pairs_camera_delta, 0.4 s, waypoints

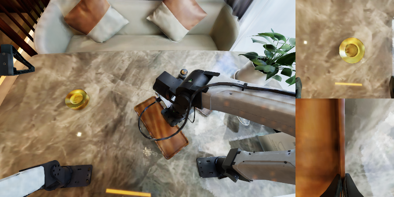R 103 84 492, -2 45 89, 84 -48 26, 6. L -365 -79 309, -3 0 100, 100 -5 3, 98. Camera 544, 3 -44 -90

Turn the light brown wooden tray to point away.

R: position x=-61 y=-29 z=+20 rotation rx=-0.3 ry=+8.6 rz=+17.7 grip=-6
